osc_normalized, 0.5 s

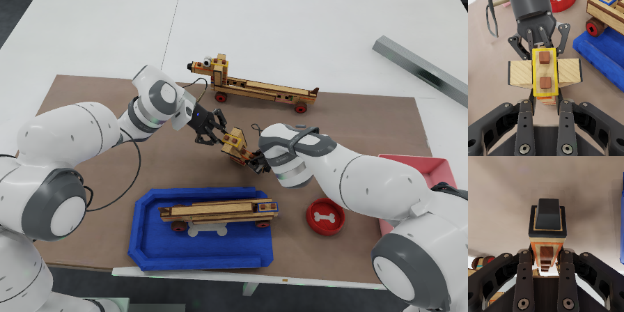R 543 -45 50, 30 57 -76, -89 46 -1, 32. L 566 48 132, -14 -71 -69, -85 45 -29, 31. Camera 0 -1 975, 51 1 -86, 6 -100 2

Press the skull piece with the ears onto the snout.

[0.000, 0.000, 0.000, 0.000, 0.000, 0.000, 1.00, 0.001, 0.001, -0.002, 0.000, 0.002, 0.004, 0.99]
